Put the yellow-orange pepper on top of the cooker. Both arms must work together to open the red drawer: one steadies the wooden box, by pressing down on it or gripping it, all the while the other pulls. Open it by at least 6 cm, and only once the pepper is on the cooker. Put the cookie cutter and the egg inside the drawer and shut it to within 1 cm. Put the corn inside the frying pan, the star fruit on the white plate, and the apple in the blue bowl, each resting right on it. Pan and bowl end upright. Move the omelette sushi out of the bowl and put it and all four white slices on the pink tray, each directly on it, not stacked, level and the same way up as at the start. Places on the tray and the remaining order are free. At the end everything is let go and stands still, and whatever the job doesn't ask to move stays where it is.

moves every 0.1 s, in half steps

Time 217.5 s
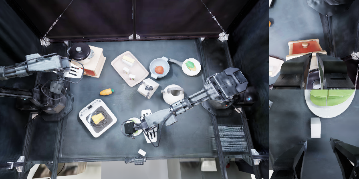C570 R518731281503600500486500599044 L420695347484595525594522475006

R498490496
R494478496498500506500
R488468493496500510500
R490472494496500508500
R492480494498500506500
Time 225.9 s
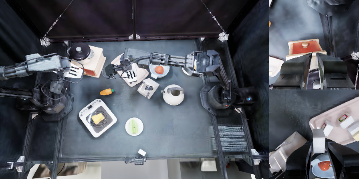C570 R493718349499600499474501597020 L420695347484595525594522475006

R537500554
R537504556498500498490
R541506558
R549508566498496498490
R537506554
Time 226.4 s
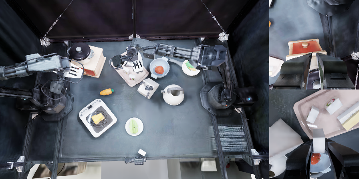C570 R501719362499600498472501596020 L420695347484595525594522475006

R530532539
R527558529498498496490
R529576527496496494490
R525560523498498496490
R519570515
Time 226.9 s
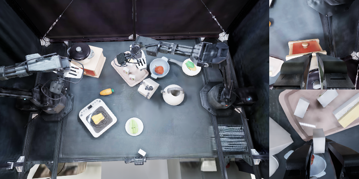C570 R505726370499600499470501596020 L420695347484595525594522475006

R514580503496500496490
R512570499496500494490
R512568499496500494490
R512564499496500494490
R512564499496500494490
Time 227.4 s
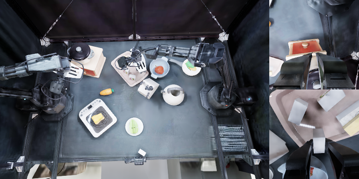C570 R505736370499600499470501595020 L420695347484595525594522475006

R514550497496500494490
R514544497496500494490
R514544497496500494490
R514542497496500494490
R514536497496500494490
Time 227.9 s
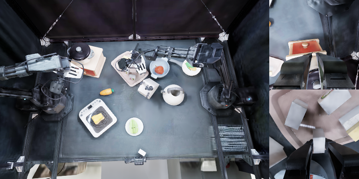C570 R505740370499600499470501595020 L420695347484595525594522475006

R514534497496500494490
R506524494498500498490
R500516492498498500490
R500516494
R504518494
R506518492
R506518494
R506518492
R506518492
R506518492
R506518492
R506516494
R506516494
R506516494
R508516494
R508516494
R506516494
R506516494
R506516494
R508516494498500496520
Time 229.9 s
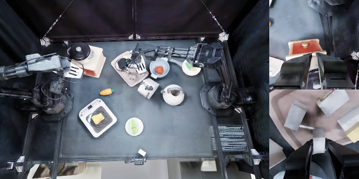C570 R505740370497600499469500595021 L420695347484595525594522475006

R506516494498500496520
R506514494498500496517
R504506496
R502504496
R502504496
R502504496
R502472496
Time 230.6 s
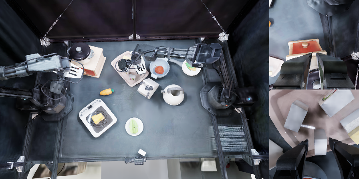C570 R505741370499600498469501595039 L420695347484595525594522475006

R502442496498500496500
R499406488498498500500
R491380480500494506500
R494374458501488512500
R499378440499484514500
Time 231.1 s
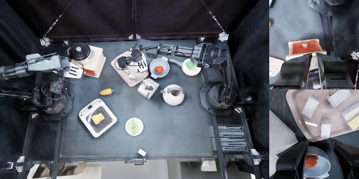C570 R507725364500600496466504594039 L420695347484595525594522475006

R497374432499482518500
R497374432499482516500
R499380428499482516505
R498384424497482518505
R500410420497484516505
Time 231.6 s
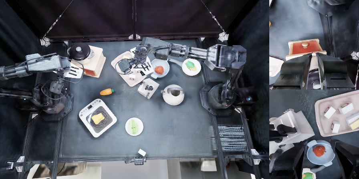C570 R507705350493600494454502589043 L420695347484595525594522475006

R504436418497486514500
R508456420495486512500
R510476418496488510500
R510488418496490508500
R508494416494490508500
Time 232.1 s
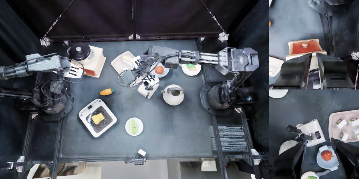C570 R508697331486598490444501583046 L420695347484595525594522475006

R508498412494490508500
R508502414494490510500
R508504414494490508500
R508502414494490508505
R510502414492492508505
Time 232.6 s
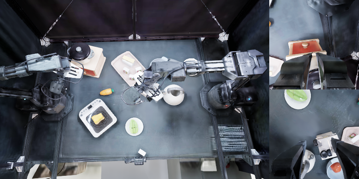C570 R509699312482597484436501577049 L420695347484595525594522475006

R508504416492492508500
R508504416492490508500
R508506414492490506500
R508508414492490506500
R508518416492490504500
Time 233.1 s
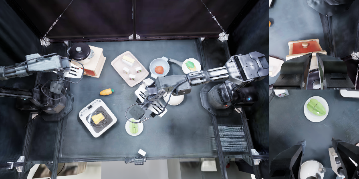C570 R511701294480595477430503571050 L420695347484595525594522475006

R510530420492490504500
R507538426492490502500
R504534448494494500500
R506542450494494500500
R507552446494492502500
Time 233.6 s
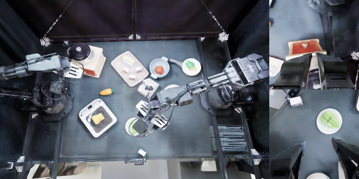C570 R512707281479593470425504566050 L420695347484595525594522475006

R507560438492490504500
R509566436492488504506
R509568440492490504506
R509570444494490502500
R509572444494490502500
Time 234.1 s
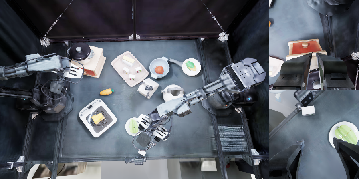C570 R513720268479591463419505559056 L420695347484595525594522475006

R508568448494490502500
R506560454494492504500
R506544468494494502500
R501540476496496502500
R499536482498496500500
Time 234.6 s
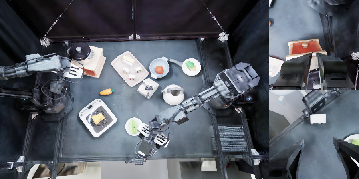C570 R514730260479588459416505554056 L420695347484595525594522475006

R499534484
R501530486498496500500
R500518492
R500510494
R494494498498502502500
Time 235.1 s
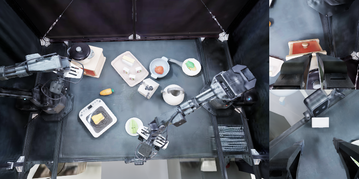C570 R513733257479588457415505552056 L420695347484595525594522475006

R488482495498502506500
R492484496
R492484496
R494486496
R494486496
R494486496
R494486496
R494486496
R494486496
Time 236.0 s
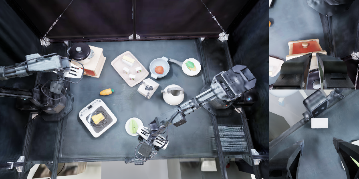C570 R513733257478588457415504552056 L420695347484595525594522475006

R494486496
R494488498
R496490498
R496492498
R496494498
R496494498
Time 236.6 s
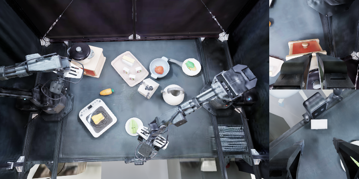C570 R512732257477587457415503552056 L420695347484595525594522475006

R498494498
hold
hold
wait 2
R481510483498500504500
R464524466496502508500
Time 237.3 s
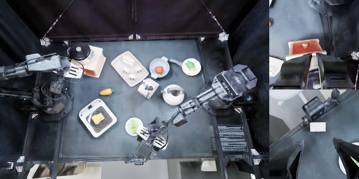C570 R511730256475586456415502552056 L420695347484595525594522475006

R466544462496500506500
R477562469
R485558479
R491550484
R496534490
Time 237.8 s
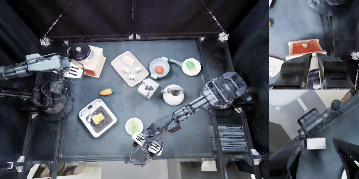C570 R505738249472584454415501553056 L420695347484595525594522475006

R500524496
R506522502502500496500
R512526507504500494500
R512526507504500494460
R512526505502500494460
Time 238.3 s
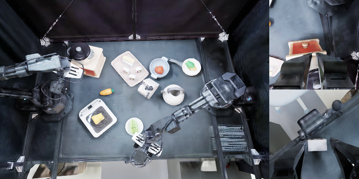C570 R505738249472585454415501553040 L420695347484595525594522475006

R512526507502500494460
R510524504502500494465
R510526506502498494465
R510526506502498494465
R504482504502500498490
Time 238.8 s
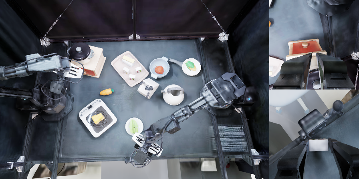C570 R505738249472584454415501553036 L420695347484595525594522475006

R498438502500500502490
R498408500
R498394500
R500434502
R502470502
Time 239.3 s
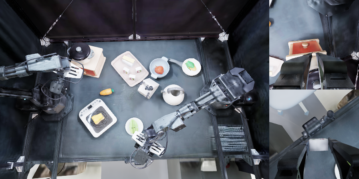C570 R505723249472584454415500553036 L420695347484595525594522475006

R504500502502500498490
R506508502502500496490
R506514504
R506518504502498496490
R508522504502500494490
R508522504502500494490
R508522504
R508522504
R508522504
R508522504
R508522504
R508522504
R508522504
R508522504
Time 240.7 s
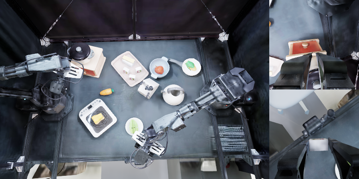C570 R506723249473585455415501553036 L420695347484595525594522475006

R508520504
R506516504
R504510504
R502508502
R502506502
R502506502
R502506502
R500506502
R500506502
R500506502
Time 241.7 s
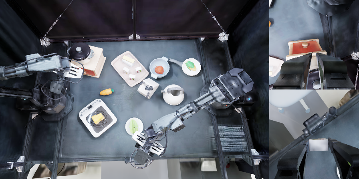C570 R506726250474586455415502553036 L420695347484595525594522475006

R500504502
R500504502
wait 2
R497496530500502500490
R491488560502506500490
R485484571502508500490
R476472581500508502490
R476470583500508502490
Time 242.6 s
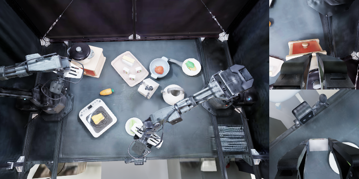C570 R505726261475587457417503555036 L420695347484595525594522475006

R476470585500508502490
R483476559500506504490
R477478557500506504490
R471480563500506504490
R462478576500506504490
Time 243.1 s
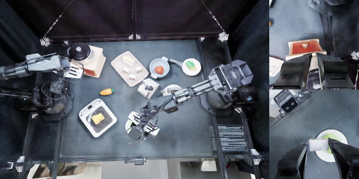C570 R501725272473587459418502558036 L420695347484595525594522475006

R465478560500506504490
R461480558500506504490
R459486560500506502490
R451490572500506502490
R461490560500506502490
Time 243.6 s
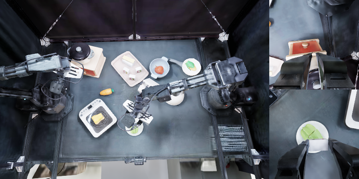C570 R494724288471588461421502562036 L420695347484595525594522475006

R459492558500506502490
R453492560500506504490
R445492569500506504490
R457492556500508504490
R457490556500506504490
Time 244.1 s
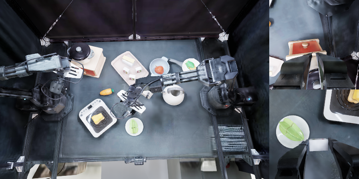C570 R486724299470588462424501565036 L420695347484595525594522475006

R453490558500506504490
R447490572500506502490
R461490560500506502490
R463490562500506504490
R459490566500504504490
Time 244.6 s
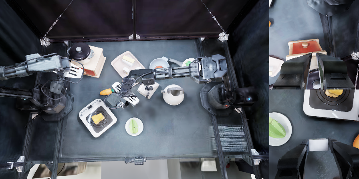C570 R478725310469588463426501567036 L420695347484595525594522475006

R452490574500506504490
R465488562500506504490
R469486565500506504490
R469488571500506504490
R466488580500506504490
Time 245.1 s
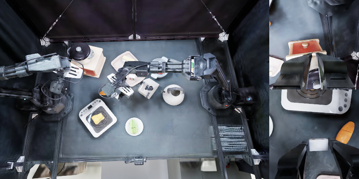C570 R472726323468588464428502569036 L420695347484595525594522475006

R475486567500506504490
R481486571500506504490
R483488573500506504490
R480486585498506504490
R485486569498506504490
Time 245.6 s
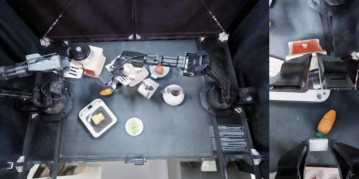C570 R468727338467587465431503572036 L420695347484595525594522475006

R493486570500506504490
R497486574500506504490
R498486584500506504490
R499484570500506504490
R503486572500506504490
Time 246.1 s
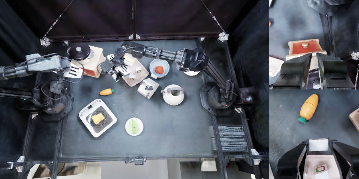C570 R469728352465587466434503575036 L420695347484595525594522475006

R506484574500506506490
R508486582500506506490
R507486568500506504490
R509486572500506504490
R508486574500506506490
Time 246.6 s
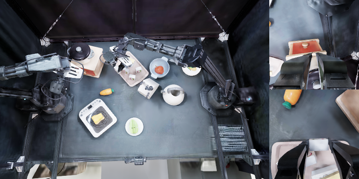C570 R471729364464587466436503577036 L420695347484595525594522475006

R510486583500506506490
R512504585500506506490
R510518575500506504490
R506514550502504504490
R501516524
